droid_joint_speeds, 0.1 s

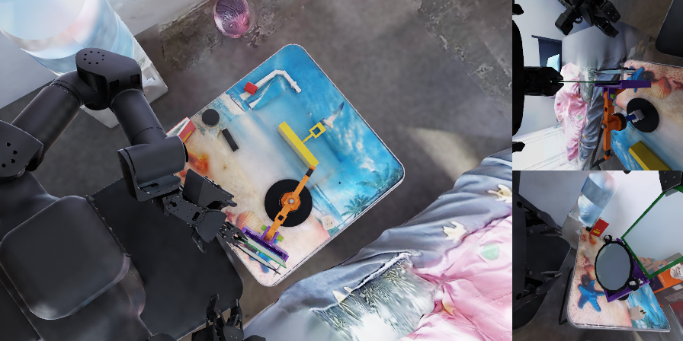R joints -36 -85 136 -115 -75 -46 14, 127 -247 149, 50 71 -49, 37 -69 -62, 59. L joints -52 26 -70 -134 -89 -57 -44, 269 -143 345, 28 -73 -62, 95 32 5, 3. Camera 313 -153 1497, 7 9 -99, 78 -62 0

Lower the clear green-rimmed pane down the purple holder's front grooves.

[0.00, 0.00, 0.00, 0.00, 0.00, 0.00, 0.00, 0.43, 0.06, 0.03, -0.06, 0.00, -0.16, 0.03, 0.08, 1.00]
